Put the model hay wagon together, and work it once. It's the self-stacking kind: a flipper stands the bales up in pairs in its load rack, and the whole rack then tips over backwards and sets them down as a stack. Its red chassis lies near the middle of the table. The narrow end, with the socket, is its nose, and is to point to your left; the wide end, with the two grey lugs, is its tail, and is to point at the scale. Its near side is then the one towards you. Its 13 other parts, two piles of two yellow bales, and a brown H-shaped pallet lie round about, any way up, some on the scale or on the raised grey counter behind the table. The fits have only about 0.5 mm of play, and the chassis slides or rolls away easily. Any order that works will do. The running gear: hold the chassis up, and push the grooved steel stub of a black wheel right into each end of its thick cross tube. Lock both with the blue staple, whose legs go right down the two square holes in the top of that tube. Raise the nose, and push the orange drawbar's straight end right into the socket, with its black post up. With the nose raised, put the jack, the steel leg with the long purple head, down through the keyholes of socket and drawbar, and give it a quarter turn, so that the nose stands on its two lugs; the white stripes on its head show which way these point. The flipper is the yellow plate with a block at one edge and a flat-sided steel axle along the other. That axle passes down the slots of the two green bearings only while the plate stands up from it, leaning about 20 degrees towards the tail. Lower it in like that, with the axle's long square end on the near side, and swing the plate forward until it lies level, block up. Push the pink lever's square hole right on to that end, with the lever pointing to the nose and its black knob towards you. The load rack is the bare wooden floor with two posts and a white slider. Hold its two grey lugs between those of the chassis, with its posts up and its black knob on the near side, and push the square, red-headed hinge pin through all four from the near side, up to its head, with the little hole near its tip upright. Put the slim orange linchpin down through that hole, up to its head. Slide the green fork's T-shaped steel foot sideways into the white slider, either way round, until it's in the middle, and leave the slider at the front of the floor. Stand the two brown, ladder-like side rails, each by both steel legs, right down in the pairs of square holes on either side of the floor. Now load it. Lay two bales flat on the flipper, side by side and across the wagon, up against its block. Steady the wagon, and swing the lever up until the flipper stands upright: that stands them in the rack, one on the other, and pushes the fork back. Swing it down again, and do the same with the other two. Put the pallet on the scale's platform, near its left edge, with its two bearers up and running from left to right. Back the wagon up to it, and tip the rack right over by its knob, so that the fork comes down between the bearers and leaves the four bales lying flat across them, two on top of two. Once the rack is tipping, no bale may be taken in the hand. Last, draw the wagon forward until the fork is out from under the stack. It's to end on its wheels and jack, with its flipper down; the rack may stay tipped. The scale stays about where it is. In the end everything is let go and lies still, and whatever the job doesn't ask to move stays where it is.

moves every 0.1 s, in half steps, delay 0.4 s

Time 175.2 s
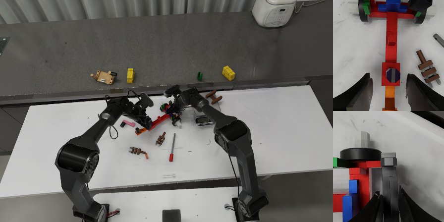C558 R506724395475593528580503560016 L474707371536590527559501419037

L508510496
L506506494
L506506494
L506506494500500500462
L506504494500500500462
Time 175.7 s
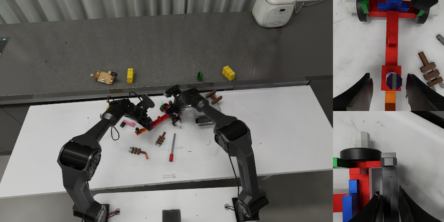C558 R506724395475593528580503560016 L475710372536590527559501419037

L504504496500500500478
L502502498500500500485
L502502498500500500485
L502502498500500500485
hold
